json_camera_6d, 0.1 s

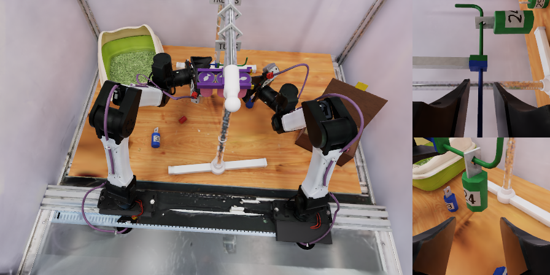R 142 -211 974, -70 -67 25, 71 -60 36, 56. L 8 -271 935, 95 -24 18, -5 46 88, 32. Camera 921, 1 -46 -89
{"right": {"position": [0.142, -0.211, 0.974], "rotation": [0.091, -0.427, -0.900, 0.711, -0.605, 0.359], "gripper": 0.056}, "left": {"position": [0.008, -0.271, 0.935], "rotation": [0.299, 0.851, -0.431, -0.050, 0.465, 0.884], "gripper": 0.032}}

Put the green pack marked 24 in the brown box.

{"right": {"position": [0.142, -0.211, 0.974], "rotation": [0.091, -0.427, -0.899, 0.711, -0.605, 0.359], "gripper": 0.056}, "left": {"position": [0.008, -0.272, 0.936], "rotation": [0.300, 0.851, -0.431, -0.050, 0.465, 0.884], "gripper": 0.027}}
